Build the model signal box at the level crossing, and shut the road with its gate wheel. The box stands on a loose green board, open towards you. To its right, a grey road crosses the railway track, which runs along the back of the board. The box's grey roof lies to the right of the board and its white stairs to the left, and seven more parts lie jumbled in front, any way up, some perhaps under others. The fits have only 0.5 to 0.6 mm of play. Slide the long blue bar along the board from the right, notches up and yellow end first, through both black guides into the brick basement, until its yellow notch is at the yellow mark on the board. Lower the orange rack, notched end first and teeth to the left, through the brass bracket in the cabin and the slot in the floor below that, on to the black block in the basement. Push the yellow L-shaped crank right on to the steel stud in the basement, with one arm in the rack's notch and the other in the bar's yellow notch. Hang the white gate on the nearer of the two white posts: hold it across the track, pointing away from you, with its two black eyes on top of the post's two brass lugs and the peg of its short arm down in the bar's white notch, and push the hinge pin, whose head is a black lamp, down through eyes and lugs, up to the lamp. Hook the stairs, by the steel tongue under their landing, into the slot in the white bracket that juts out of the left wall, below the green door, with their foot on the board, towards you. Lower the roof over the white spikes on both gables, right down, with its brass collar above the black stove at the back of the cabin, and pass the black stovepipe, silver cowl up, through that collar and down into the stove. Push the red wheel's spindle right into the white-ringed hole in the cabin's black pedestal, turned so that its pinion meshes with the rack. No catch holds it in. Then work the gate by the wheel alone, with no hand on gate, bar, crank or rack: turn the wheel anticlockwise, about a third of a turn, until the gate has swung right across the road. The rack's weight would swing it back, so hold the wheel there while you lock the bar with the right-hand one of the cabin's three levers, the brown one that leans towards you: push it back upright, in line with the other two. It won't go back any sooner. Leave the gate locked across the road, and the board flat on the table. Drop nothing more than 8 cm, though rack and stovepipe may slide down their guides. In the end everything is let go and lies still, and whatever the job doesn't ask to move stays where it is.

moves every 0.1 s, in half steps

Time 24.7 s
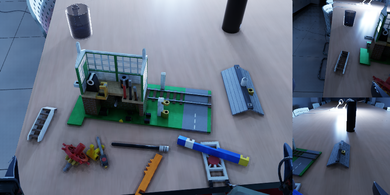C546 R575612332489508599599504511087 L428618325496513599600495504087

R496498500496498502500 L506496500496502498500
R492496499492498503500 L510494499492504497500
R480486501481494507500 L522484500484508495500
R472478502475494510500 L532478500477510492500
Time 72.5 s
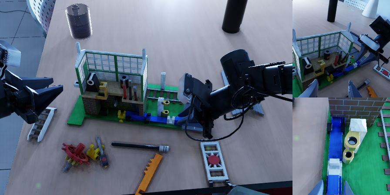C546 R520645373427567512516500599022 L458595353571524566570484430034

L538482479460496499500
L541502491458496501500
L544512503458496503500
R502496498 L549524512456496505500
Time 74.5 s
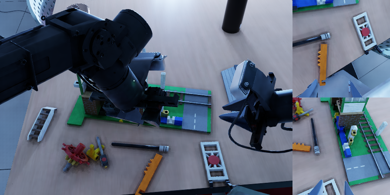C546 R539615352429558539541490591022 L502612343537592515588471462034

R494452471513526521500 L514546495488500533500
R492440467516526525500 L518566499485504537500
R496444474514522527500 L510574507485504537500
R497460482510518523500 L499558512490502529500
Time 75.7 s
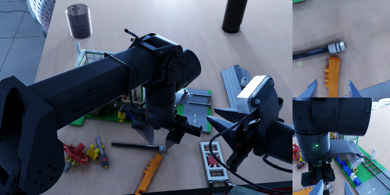C546 R530604342427523564565499576022 L507637347502600500592498460034

R484484505507508515500 L492498495
R486486503505506512500 L492500495
R486484503505506512500 L492500495
R492486503505504508500 L492500495
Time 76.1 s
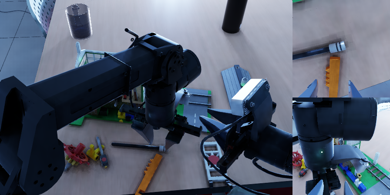C546 R526603341427518566567502574022 L506637347501600500592499460034

R494486504505504508500 L494500496
R490486501505504510500 L498498498
R492488501503504510500
R498486504503504508500
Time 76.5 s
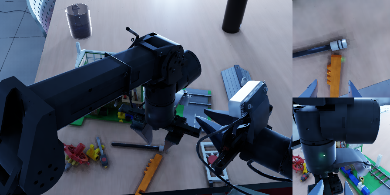C546 R525603341427515566567504574022 L506636346500600499592500460034

R500488506504504504500
R500490504
R502490504
R502490504
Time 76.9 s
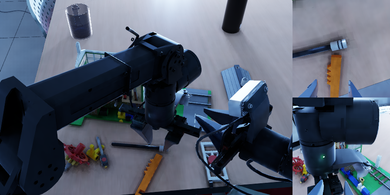C546 R525602341427514567568504573022 L506636347500600500592500460034

R502492504
R500494502
hold
hold
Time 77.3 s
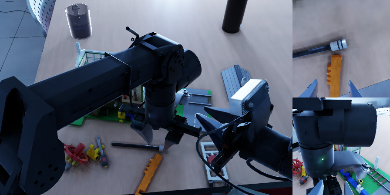C546 R525602341427513568568504573022 L506636347500600500592500460034

hold
L500512500
L500522500502500500500
L502534500
L504530504506500498500
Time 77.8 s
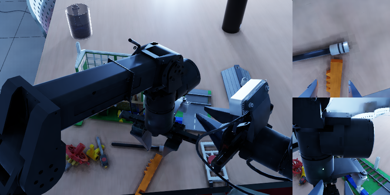C546 R525602341427513568568504573022 L505642346498600499591501459034

L506524506506500496500
L506516506506500496500
L506512504
L504508504
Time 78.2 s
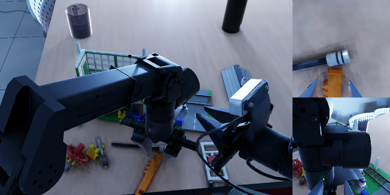C546 R525602341427513568568504573022 L506647346499600501591502459034

L504508504
L502508504
L502504504
L502504504
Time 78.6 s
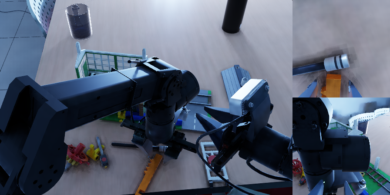C546 R525602341427513568568504573022 L506648346499600501591501459034

L500506502
L500504502
hold
L502498504
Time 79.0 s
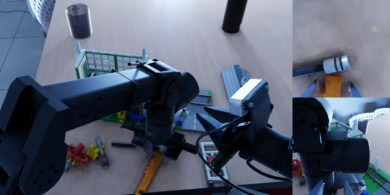C546 R525602341427513568568504573022 L506649346499600501591501459034

L502498504
L502498504
hold
hold
hold
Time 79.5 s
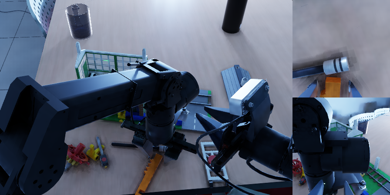C546 R525602341427513568568504573022 L506649346500600502591501459034

L500498500500500500465
L500498500500500500465
L500498500500500500481
L500500500500500500485
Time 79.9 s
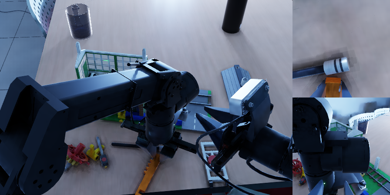C546 R525602341427513568568504573022 L506649346500600502591501459016

L500498500500500500485
L500498500500500500485
L500496500
L498492498
L496476496
L494460496500502502490
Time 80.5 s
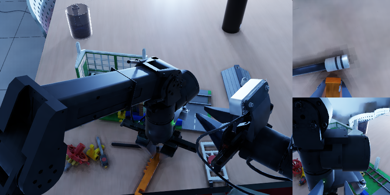C546 R525602341427513568568504573022 L506647346499600502591501459016

R500504502 L479442490504504506490
R498508506502500502500 L463436485507506509490
R498508504 L469456486505506508490
R498514504504500504500 L461468483505508510490
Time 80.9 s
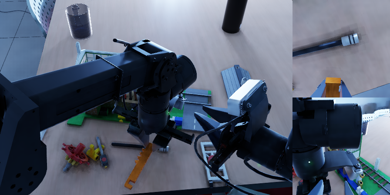C546 R524603342427511568568504573022 L501637345496600506590507457016

R496520504504500506500 L446470476507510515490
R496522506506500506500 L439462478511510515490
R496516504508500507500 L437464477513510515490
R498516500508500507500 L434472475513512517490
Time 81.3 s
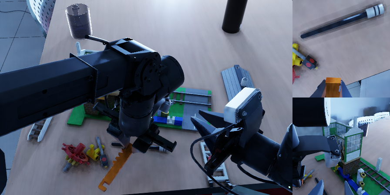C546 R523607344427507568568504573022 L491631341488599512586516452016

R500516498506500506500 L435474477513512515490
R500512498506500506500 L445480490517510509490
R500510496506500504500 L452486502522506506490
R502504496 L478494528526502496490
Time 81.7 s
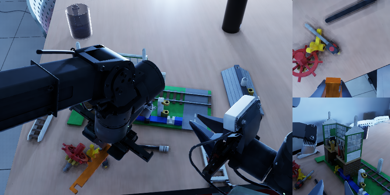C546 R523609343427502568568504573022 L479626338483596524582527450016

L500500550531500486490
L515500565534498478490
R502504498 L521496572536496475490
R502504498 L523488574538494475490
